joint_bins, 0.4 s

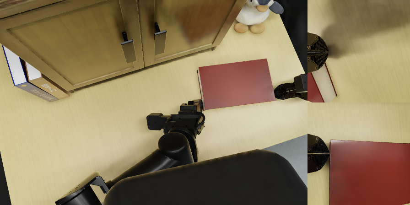R joints 15 -59 17 -60 5 -30 44, 211 -471 24, 13 40 -90, 98 -17 7, 0. L joints -13 1 -75 -78 141 -42 25, 258 -189 17, 30 -46 -84, 90 -14 40, 0. Camera 147 16 969, 17 -5 -98, -30 -95 0

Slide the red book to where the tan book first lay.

177 100 109 63 106 166 116 0 125 146 129 84 126 102 167 0
